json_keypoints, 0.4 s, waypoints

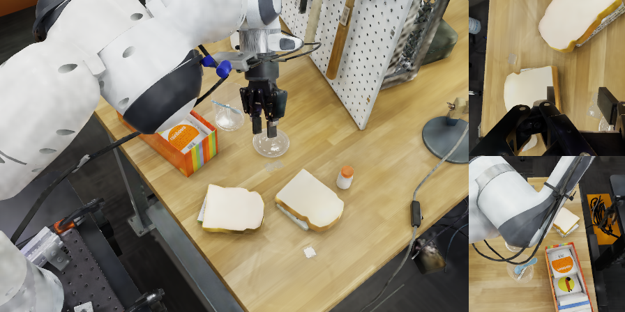R 586 30 138, -33 -54 -78, -7 83 -55, 49. Camera 147 -454 944, 35 47 -81, 81 -59 0
{"arm": {"points": [625.4, 95.1, 231.4, 588.3, 1.8, 157.3, 583.3, 59.1, 119.5]}}

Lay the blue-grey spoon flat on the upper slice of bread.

{"arm": {"points": [611.9, 140.9, 284.8, 571.1, 72.5, 188.9, 563.7, 137.4, 169.8]}}
